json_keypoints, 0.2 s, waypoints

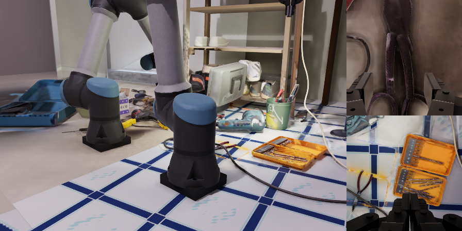R 444 -261 496, 5 2 -100, 26 -97 -1, 1. L 575 485 66, 20 3 -98, 12 -99 -1, 46. Camera -586 -743 414, 68 69 -26, 71 -70 0
{"right": {"points": [437.3, -263.3, 616.3, 441.0, -250.6, 496.5, 446.4, -271.2, 496.4]}, "left": {"points": [551.2, 481.3, 183.5, 579.4, 452.2, 65.8, 571.2, 518.1, 66.2]}}

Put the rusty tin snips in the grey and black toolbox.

{"right": {"points": [436.2, -262.8, 616.5, 440.7, -250.9, 496.7, 445.7, -270.3, 496.7]}, "left": {"points": [552.3, 481.4, 182.6, 581.0, 452.2, 65.1, 572.8, 517.4, 65.3]}}
